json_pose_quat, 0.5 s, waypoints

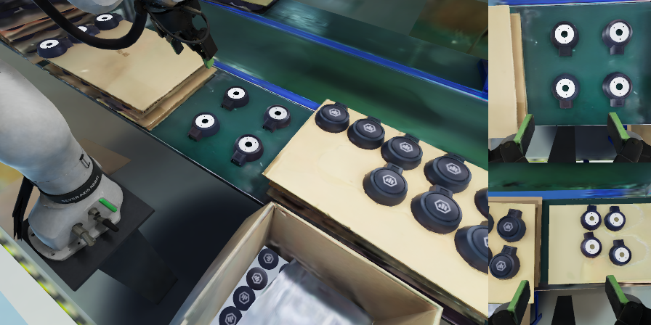R 350 -523 391, 49 -1 -87, 2 -100 2, 91. L 363 398 265, 36 1 -93, 1 -100 -1, 90. Camera -44 -21 626, 49 32 -81, 57 -82 2
{"right": {"position": [0.350, -0.523, 0.391], "rotation": [0.007, 0.967, 0.015, 0.256], "gripper": 0.091}, "left": {"position": [0.363, 0.398, 0.265], "rotation": [0.007, -0.983, -0.002, -0.182], "gripper": 0.090}}

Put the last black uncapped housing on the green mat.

{"left": {"position": [0.363, 0.387, 0.273], "rotation": [-0.001, -0.984, -0.003, -0.176], "gripper": 0.091}}
